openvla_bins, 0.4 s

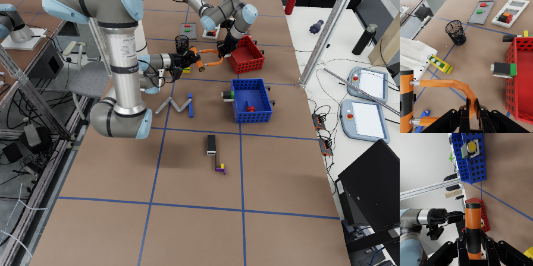R -16 -409 1305, 85 -22 47, -37 39 84, 35. L 124 -449 1374, -36 38 85, 86 -22 46, 16. Camera 1014, 1 -58 -82

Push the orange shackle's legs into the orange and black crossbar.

128 128 128 128 128 128 0 136 125 132 129 129 127 0
